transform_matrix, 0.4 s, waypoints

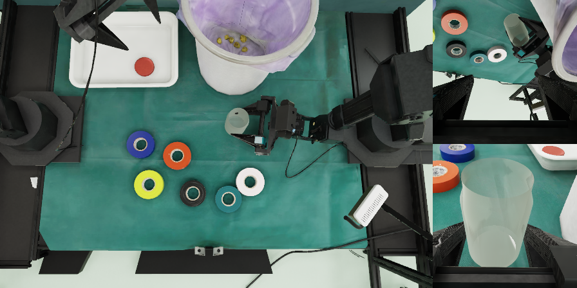R 11 -72 45, 13 96 -24, 99 -13 0, 55. L 96 117 346, -16 -40 -90, 56 -79 25, 66. Camera -165 0 785, 16 -3 -99, 0 -100 3
right matrix: 0.034 0.991 0.128 0.011 0.241 -0.132 0.961 -0.072 0.970 -0.002 -0.244 0.045; gripper: 0.055
left matrix: 0.814 0.557 -0.164 0.096 0.461 -0.793 -0.398 0.117 -0.352 0.249 -0.902 0.346; gripper: 0.066

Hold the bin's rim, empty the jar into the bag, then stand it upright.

right matrix: 0.038 0.991 0.127 0.012 0.252 -0.133 0.959 -0.078 0.967 -0.004 -0.255 0.031; gripper: 0.014
left matrix: 0.811 0.562 -0.163 0.096 0.468 -0.791 -0.394 0.117 -0.351 0.243 -0.904 0.346; gripper: 0.067
